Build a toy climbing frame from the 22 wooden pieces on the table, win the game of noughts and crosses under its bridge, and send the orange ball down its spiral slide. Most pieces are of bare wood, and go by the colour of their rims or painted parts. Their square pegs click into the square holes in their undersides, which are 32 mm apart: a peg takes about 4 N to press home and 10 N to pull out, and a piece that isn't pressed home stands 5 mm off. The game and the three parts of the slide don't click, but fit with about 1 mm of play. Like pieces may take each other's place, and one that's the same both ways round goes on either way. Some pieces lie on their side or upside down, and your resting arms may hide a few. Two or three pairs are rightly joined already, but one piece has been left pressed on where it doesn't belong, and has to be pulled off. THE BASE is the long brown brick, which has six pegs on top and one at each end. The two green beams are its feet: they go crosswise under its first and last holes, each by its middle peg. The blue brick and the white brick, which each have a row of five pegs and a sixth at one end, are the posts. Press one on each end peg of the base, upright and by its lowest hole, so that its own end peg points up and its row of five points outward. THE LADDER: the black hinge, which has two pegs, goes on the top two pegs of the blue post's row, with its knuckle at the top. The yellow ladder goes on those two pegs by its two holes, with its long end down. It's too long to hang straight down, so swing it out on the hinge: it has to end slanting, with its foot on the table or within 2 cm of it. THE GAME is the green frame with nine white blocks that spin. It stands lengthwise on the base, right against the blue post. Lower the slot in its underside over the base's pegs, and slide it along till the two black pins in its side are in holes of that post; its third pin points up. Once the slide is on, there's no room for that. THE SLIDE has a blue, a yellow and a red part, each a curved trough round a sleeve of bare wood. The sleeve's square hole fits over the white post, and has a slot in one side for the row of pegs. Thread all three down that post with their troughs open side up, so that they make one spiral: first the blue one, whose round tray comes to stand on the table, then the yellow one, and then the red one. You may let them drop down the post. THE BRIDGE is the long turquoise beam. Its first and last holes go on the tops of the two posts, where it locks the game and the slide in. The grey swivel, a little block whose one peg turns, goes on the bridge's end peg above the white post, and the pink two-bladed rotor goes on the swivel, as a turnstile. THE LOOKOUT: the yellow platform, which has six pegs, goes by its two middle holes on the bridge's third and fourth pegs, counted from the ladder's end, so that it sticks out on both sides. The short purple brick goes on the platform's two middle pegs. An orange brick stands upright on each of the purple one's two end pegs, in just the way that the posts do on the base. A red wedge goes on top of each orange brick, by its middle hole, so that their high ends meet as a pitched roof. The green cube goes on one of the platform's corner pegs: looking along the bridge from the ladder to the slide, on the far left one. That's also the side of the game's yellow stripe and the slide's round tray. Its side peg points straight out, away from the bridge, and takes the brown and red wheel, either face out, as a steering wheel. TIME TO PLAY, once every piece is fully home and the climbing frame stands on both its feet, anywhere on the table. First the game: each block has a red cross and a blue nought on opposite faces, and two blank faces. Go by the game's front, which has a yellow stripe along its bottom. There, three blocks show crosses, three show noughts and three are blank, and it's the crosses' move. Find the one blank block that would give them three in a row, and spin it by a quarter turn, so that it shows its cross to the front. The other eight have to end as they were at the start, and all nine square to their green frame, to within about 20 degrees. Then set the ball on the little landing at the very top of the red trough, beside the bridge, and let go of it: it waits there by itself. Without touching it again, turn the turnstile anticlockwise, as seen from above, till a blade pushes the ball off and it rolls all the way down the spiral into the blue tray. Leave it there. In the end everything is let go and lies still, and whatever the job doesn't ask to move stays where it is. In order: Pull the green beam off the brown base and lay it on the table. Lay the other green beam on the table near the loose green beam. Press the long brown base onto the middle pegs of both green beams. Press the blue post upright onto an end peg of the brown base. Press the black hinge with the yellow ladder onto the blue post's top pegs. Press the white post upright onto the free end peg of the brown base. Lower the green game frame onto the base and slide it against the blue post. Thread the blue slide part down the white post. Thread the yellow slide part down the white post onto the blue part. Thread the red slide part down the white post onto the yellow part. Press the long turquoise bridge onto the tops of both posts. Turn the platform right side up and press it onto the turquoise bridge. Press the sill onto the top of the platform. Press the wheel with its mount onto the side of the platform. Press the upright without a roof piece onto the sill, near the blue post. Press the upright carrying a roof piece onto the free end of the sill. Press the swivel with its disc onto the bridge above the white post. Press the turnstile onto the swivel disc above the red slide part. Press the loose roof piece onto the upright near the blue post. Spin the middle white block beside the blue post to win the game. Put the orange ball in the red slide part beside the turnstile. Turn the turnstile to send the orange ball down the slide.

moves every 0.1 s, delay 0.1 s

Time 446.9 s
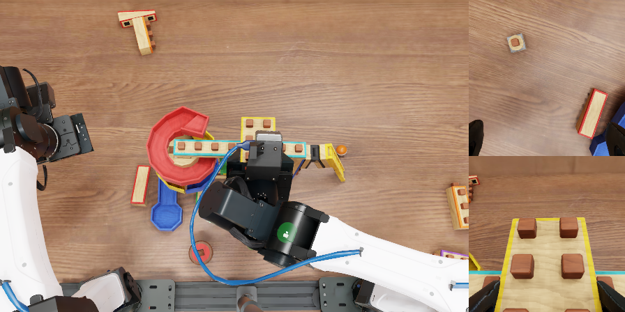C572 R509670308502551586600499498063 L418674311491595529595499531083

hold
hold
R499503500
R499506499
R500508498
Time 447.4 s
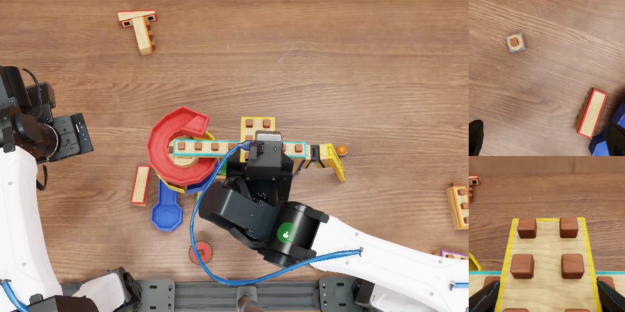C572 R509671308502551586600500498063 L418674311492595529595499531083

R500506498
R500503499
hold
hold
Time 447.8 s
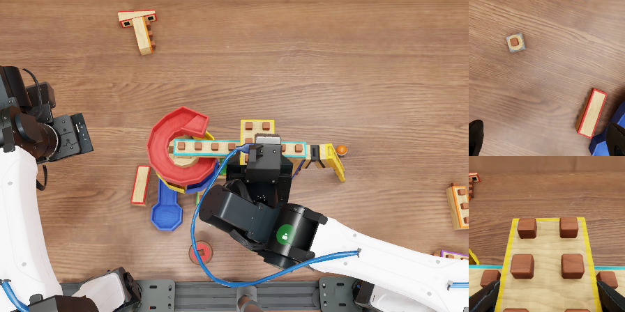C572 R509672308502551586600499499063 L418674311492595529595499531083

R500502501
R500502501500500501490
R500503501
R501503500
hold
R500501501
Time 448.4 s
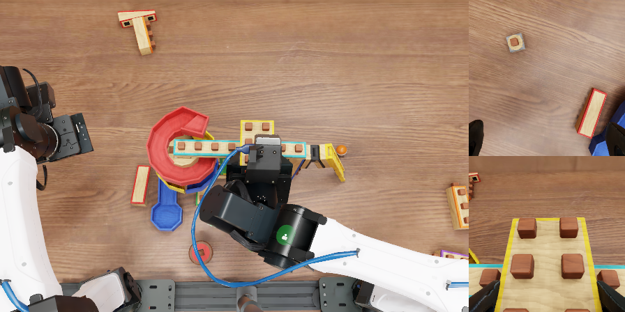C572 R509673308501551586600500499063 L418674311492595529595499531083

R500501501
hold
R501502500
R500502500
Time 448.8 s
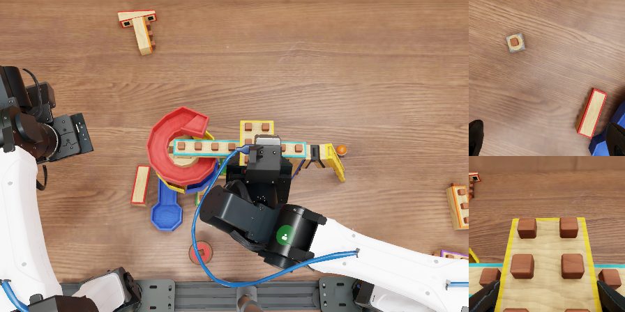C572 R509673308501551586600500499063 L418674311492595529595499531083

R501502500
R501502500
R501505500
R501507500
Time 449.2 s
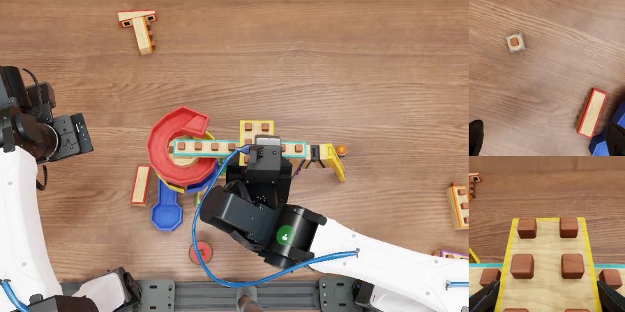C572 R508673308501551586600501499063 L418674311492595529595499531083

R501507500
R502507500
R502507500
R501507499
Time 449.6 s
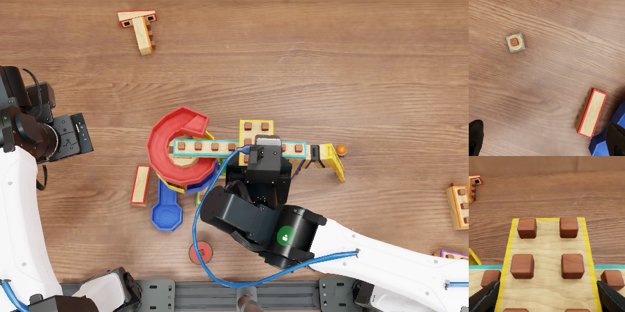C572 R508673308500550587600502499063 L418674311492595529595499531083

R501507499
R501507499
R502507499
R501507499
R500497500500500500490
R500487501502501501490
R500486501501500501490
R500484502500500501490
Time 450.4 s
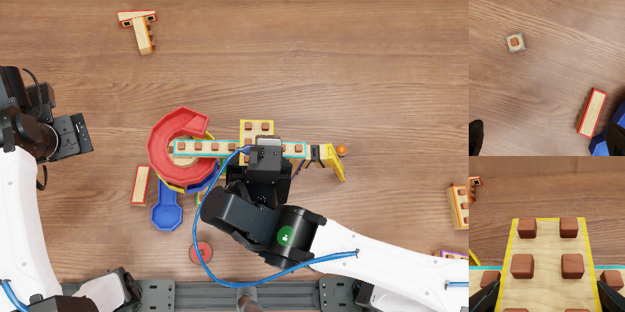C572 R509674308501550587600501499063 L418674311492595529595499531083

R499485502500500501490
R497485502
R497485503
R497485503502500502490
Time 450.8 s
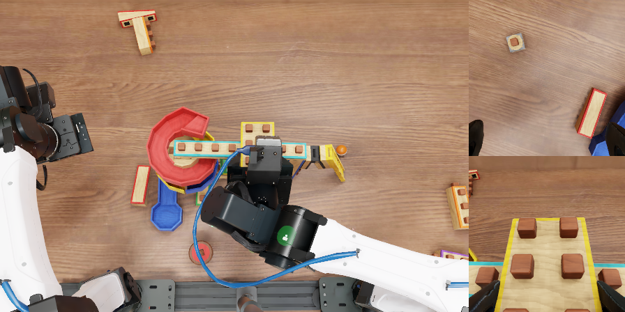C572 R509674307501552586600500499063 L418674311492595529595499531083

R497486503
R497486503502501503490
R498486503
R497486503502501503490
R498488503502501502490
R498490502
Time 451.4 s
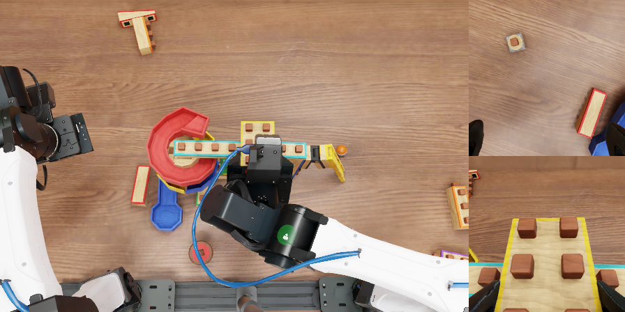C572 R509673307501552585600499499063 L418674311492595529595499531083

R499493502
R500496502
R501497501
R501497501
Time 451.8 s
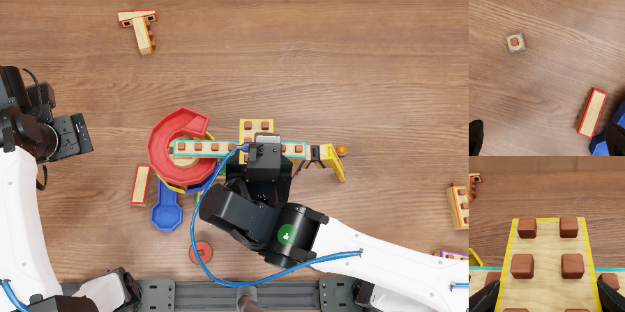C572 R508671308501552586600500499063 L418674311492595529595499531083

R501498501
R500498501
hold
hold
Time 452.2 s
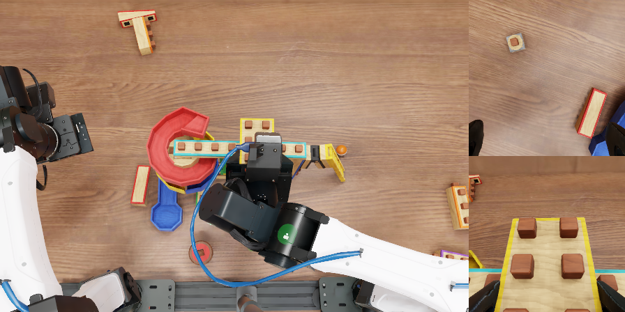C572 R508671308501551586600500499063 L418674311492595529595499531083

R500503500
R500506500
R500507500
R502508499
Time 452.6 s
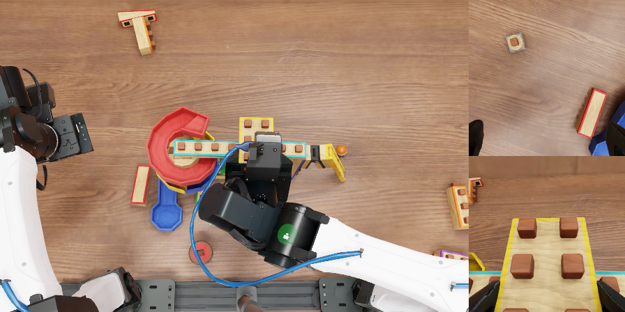C572 R508670308501550586600501499063 L418674311492595529595499531083

R502509499
R503509499
R503509499
R503509499
R503509499
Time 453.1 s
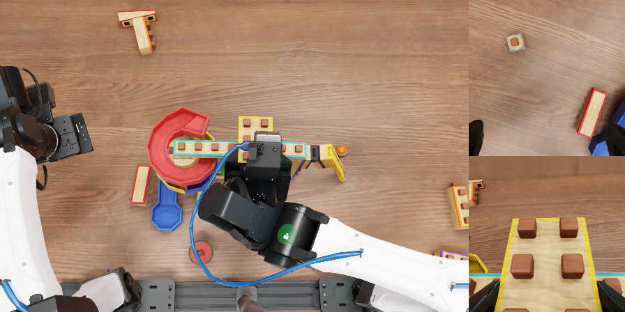C572 R508670308500550587600502499063 L418674311492595529595499531083

R503508499
R502506499
R501504499
R500502500
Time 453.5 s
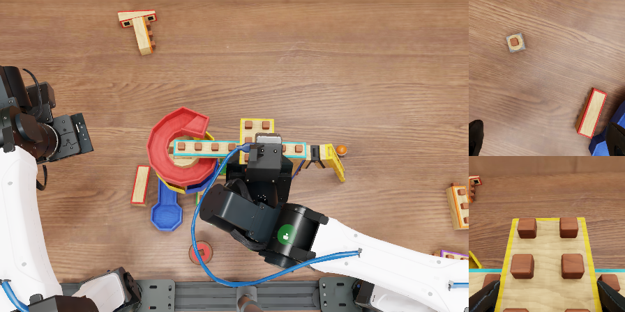C572 R509672308501551586600501498063 L418674311492595529595499531083

hold
hold
R500502499
R501503499
R501503499
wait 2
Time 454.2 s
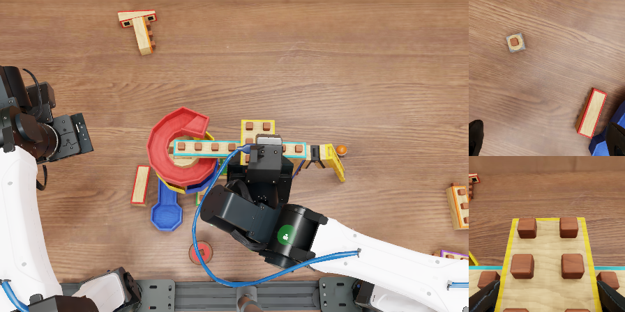C572 R509673308501551586600500498063 L418674311492595529595499531083

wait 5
R499500500
hold
R500501500
R500502500
hold
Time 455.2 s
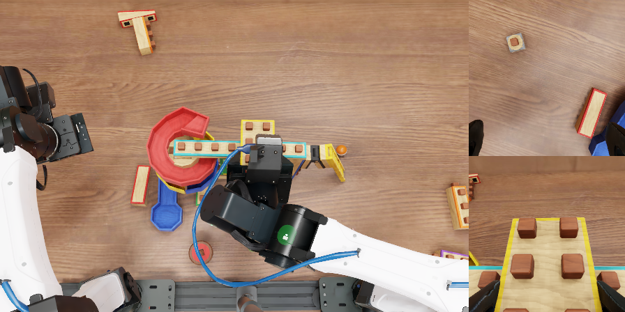C572 R509673308501551586600500498063 L418674311492595529595499531083

hold
R500501500
hold
R500504500
R500507500
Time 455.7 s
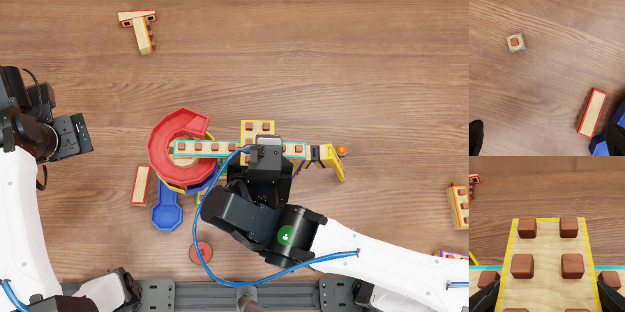C572 R509673308501550586600501498063 L418674311492595529595499531083

R501507499
R501506499
R501506498
R501506498
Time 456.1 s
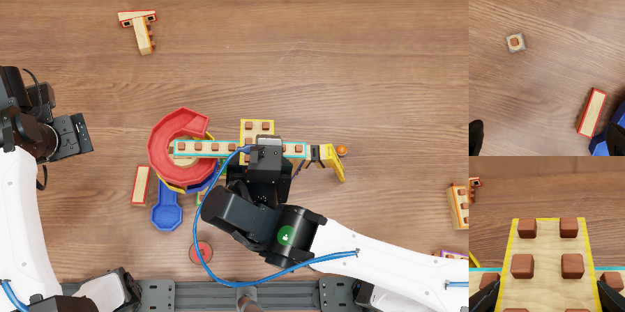C572 R509673308501549587600502498063 L418674311492595529595499531083

R501506498
R501506498
R501506498
R501506498
R501506498
R500506498
R500506498
R499495499500500501490
R498484500502500503490
R498483500501500502490
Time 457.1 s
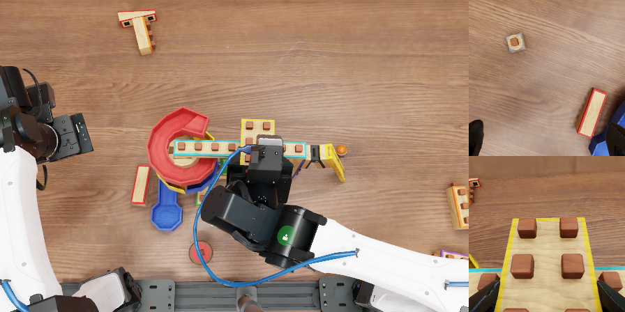C572 R509673308501549587600502497063 L418674311492595529595499531083

R498483500499499501490
R496486500
R494489501499499503490
R493489501500499503490
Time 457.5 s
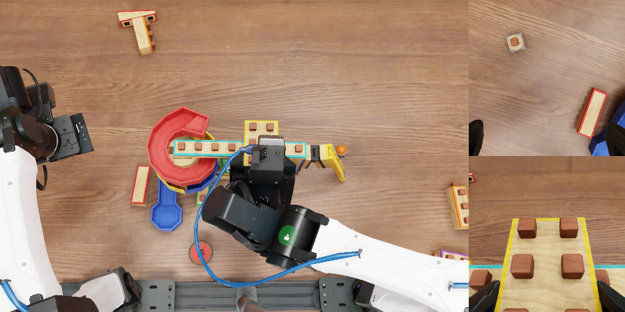C572 R511673308503551586600498497063 L418674311492595529595499531083

R493489501500499504490
R493489501500499504490
R493489501500499504490
R493489501500499504490
R493489501500499504490
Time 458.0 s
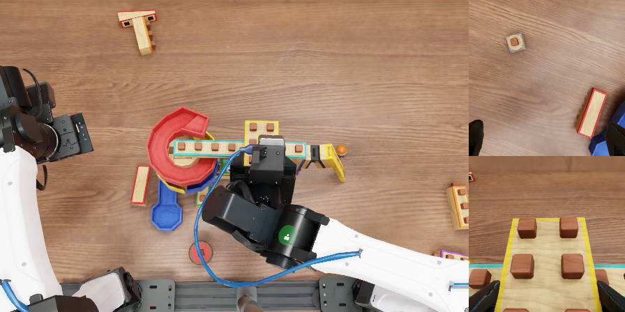C572 R511673307503551586600498497063 L418674311492595529595499531083

R493490501501499504490
R494491502502499504490
R496491503502500503490
R498491503503501502490
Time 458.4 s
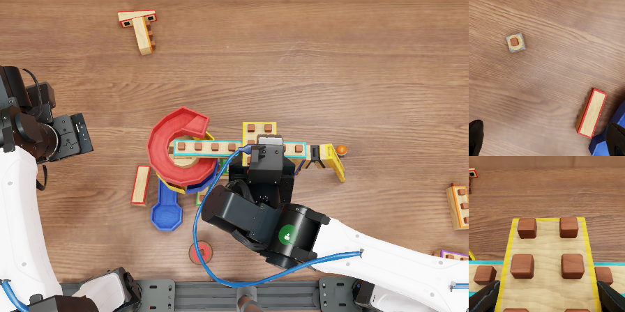C572 R510673307501553585600499499063 L418674311492595529595499531083

R499491502503501501490
R500493502
R502495502
R502496502
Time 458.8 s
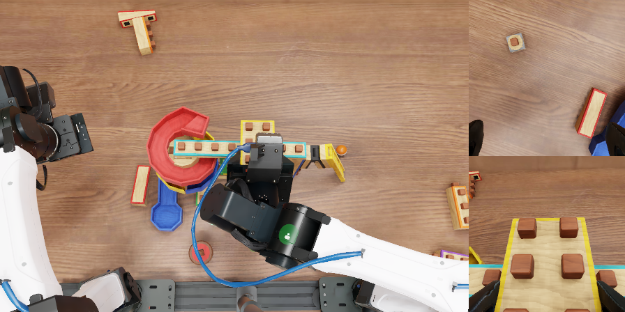C572 R509671307501552585600501499063 L418674311492595529595499531083

R502497501
R501498501
hold
R500502500
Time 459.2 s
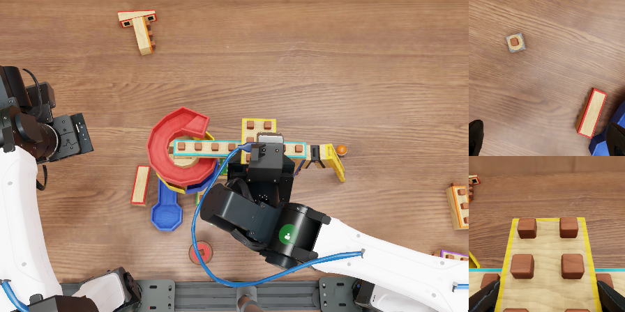C572 R509671308502551586600500498063 L418674311492595529595499531083

R500506500
R501507500
R502508499
R503509498
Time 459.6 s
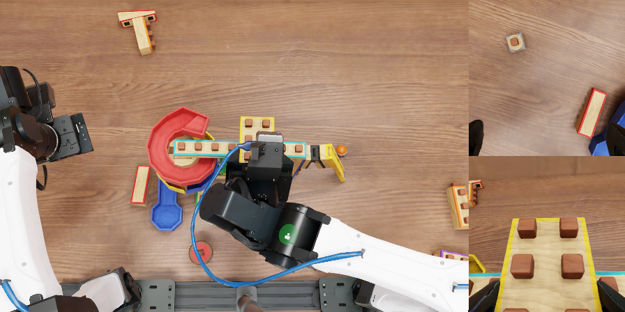C572 R508670308500550587600503498063 L418674311492595529595499531083

R503509498
R504509498
R504509498
R503509498
R503509498
R502507499
R501504499
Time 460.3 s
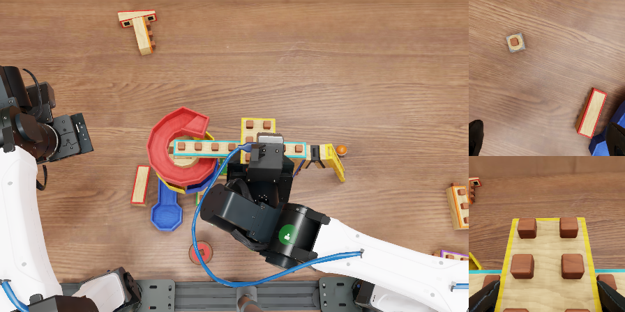C572 R509671308501550586600501498063 L418674311492595529595499531083

R500502500
R500502500
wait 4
R500502499
R499503498
R499503499
R499501499
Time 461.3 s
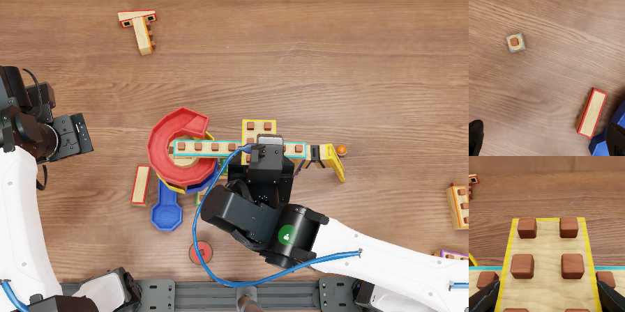C572 R509672308502551586600500498063 L418674311492595529595499531083

hold
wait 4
R499500498
R499500499
hold
